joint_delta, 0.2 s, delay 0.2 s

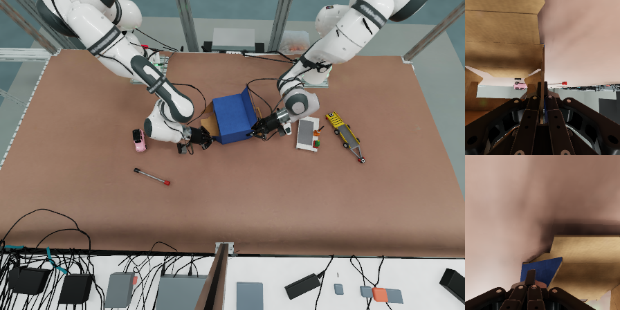R joints 11 37 25 -114 53 149 60, 460 -74 50, -18 62 -76, -97 -26 2, 0. L joints -4 28 -30 -131 -123 148 -17, 432 110 68, 21 -80 -56, 96 28 -3, 4. Camera 839 28 932, -32 0 -95, -2 100 1

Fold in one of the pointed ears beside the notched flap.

R494478536452542542468500 L499500500500501500500496
